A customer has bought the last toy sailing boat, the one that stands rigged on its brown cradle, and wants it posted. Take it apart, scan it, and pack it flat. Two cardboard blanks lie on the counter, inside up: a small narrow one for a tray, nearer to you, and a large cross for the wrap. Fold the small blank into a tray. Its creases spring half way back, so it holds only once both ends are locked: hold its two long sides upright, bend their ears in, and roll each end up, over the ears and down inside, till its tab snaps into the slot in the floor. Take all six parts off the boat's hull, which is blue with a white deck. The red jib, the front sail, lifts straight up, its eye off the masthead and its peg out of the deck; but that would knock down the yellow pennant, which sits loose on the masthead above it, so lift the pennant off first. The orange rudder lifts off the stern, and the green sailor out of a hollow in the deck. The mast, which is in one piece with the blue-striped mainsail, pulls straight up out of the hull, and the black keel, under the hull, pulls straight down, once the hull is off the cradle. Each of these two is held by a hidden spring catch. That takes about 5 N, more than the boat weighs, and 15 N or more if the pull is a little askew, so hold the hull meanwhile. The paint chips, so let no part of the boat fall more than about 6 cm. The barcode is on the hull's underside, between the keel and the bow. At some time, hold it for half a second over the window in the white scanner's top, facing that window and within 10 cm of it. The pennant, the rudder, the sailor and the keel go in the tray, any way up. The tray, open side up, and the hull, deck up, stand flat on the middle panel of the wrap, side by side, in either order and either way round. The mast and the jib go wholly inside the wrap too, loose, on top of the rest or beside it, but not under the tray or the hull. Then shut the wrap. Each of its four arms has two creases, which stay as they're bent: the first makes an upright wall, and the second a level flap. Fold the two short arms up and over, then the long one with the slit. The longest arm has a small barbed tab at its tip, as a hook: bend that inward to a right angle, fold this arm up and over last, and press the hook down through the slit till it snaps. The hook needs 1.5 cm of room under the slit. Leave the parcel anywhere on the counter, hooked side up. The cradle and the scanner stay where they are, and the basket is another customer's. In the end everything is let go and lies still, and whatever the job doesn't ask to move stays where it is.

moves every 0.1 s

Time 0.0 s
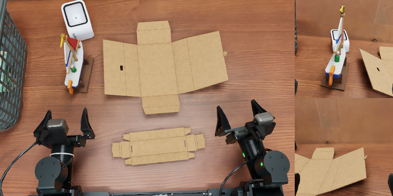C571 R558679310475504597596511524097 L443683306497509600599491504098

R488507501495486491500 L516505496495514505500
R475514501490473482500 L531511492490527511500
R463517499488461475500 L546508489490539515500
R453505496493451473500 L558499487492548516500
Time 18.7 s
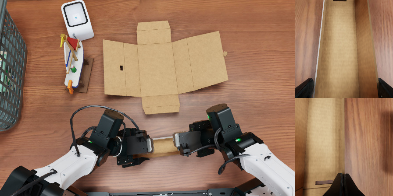C571 R527720294443580521489468594003 L498723285570571506512497401063

L500496508
L500496508
L500496508
L500497507
L500498505
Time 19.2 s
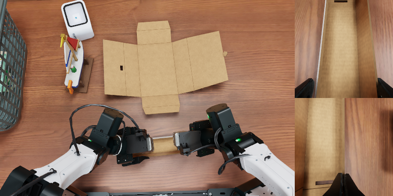C571 R527720295444580522490467594003 L498722286570571507511498401063

L500499504
L500499503
L500499503
R499499499 L500500502
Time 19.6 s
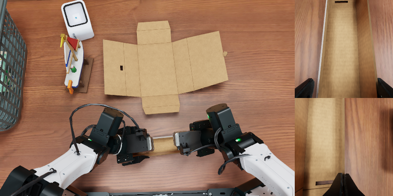C571 R527720295444580522490467594003 L498722286571571507511499401063

R499499499 L500500502
R499499499
R499499499
R499499499
R499499499
R499499499
R499499498
R498499499
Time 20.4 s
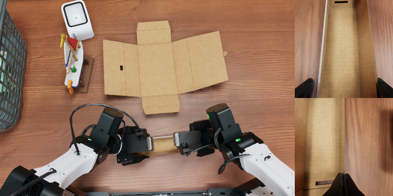C571 R527720295444580522489467594003 L498722286571571507511499401063

R498499499
R499499499499500501534 L499500501501500500491
R499499499499500501534 L499500501501500500491
R499499502501501501520 L499501498499500500495
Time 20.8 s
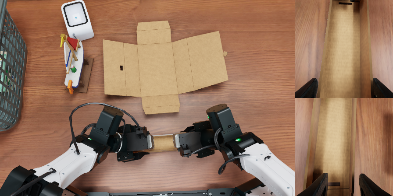C571 R526720293443580519488469594035 L498721288570571510512501401055

R501500504 L499502494
R502500504 L500502494
R503501503 L500502494
R503495506 L500502494
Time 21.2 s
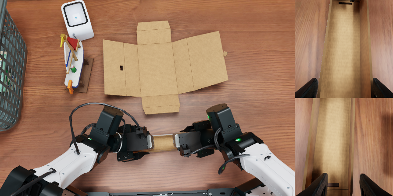C571 R526719294442579520488468594035 L498721288570571510512501401055

R503489509 L500502494
R508480509499502498500 L500503494
R513472511499502497500 L500504494
R514478504494501492524 L500505495
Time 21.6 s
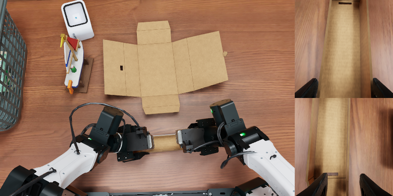C571 R529715294446583515489475596042 L498721288570571509512501401055

R512487497490500488524 L500506495
R512497493486500485530 L499505495
R513502492485501483519 L499505495
R510503495488501486515 L498505495
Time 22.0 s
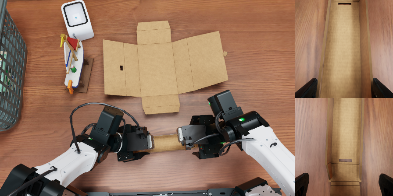C571 R533713290459591500487495599079 L498722288571570509512500401055

R507502498493501489507 L498505495
R505501500496501493500 L498505495
R503500501498501495500 L498505495
R502500502499501497500 L498504495
